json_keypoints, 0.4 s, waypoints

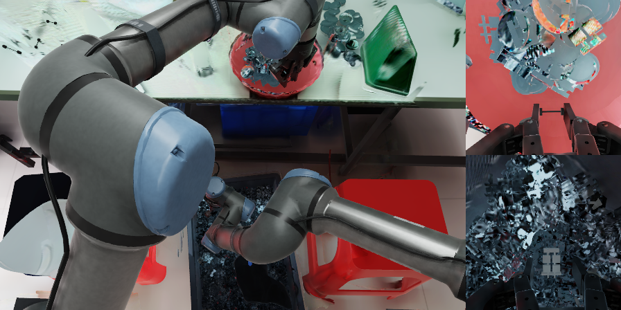R 457 89 65, 0 0 -100, 72 -69 0, 46. L 631 -123 752, 1 0 -100, 59 -81 0, 29. Camera 77 1 1463, 42 2 -91, 3 -100 -1
{"right": {"points": [456.8, 89.5, 185.0, 433.1, 111.8, 64.9, 480.9, 66.1, 65.2]}, "left": {"points": [630.5, -122.6, 872.3, 645.9, -142.7, 752.5, 616.6, -102.8, 752.2]}}

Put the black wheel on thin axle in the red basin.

{"right": {"points": [455.6, 89.8, 176.3, 431.7, 111.7, 56.1, 479.5, 66.1, 56.5]}, "left": {"points": [631.1, -122.8, 863.8, 637.8, -131.2, 743.8, 625.7, -114.7, 743.7]}}
